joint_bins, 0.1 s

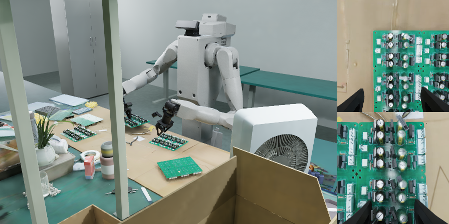R joints 22 -52 -6 109 8 -12 77, 378 -365 82, 6 50 -87, 99 -11 0, 48. L joints 2 17 -30 -116 -62 44 96, 393 -5 87, 3 -35 -93, -100 -8 0, 63. Camera 1692 1201 876, -70 -62 -34, -66 75 0

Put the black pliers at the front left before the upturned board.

128 128 128 128 128 128 128 79 132 126 125 131 126 129 129 94
